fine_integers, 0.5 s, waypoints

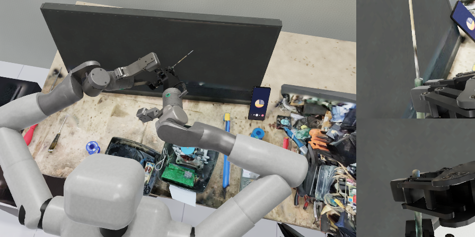R 507 -32 404, 91 23 -34, 6 75 66, 6. L 510 -10 372, 61 -64 -48, -79 -53 -29, 19. Camera -110 -185 1237, 47 10 -88, 20 -98 0
50702,-3243,40356,5199,19097,6808,642,51019,-965,37201,21067,-13686,14541,1901

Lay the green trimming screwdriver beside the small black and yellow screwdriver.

50701,-3259,40427,5210,19083,6800,4036,51148,-966,37211,21057,-13692,14566,0
